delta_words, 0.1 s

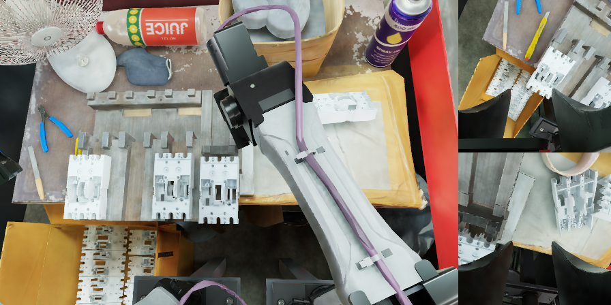R 18 563 180, -2 95 31, 92 -10 37, 51. L -390 449 79, -24 86 44, 87 -1 49, 56. Camera 706, -7 97 23, 100 7 0

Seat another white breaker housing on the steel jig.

R right 33 down 4 away 15 tipaway 1 ccw 9 close 1 L right 0 close 1
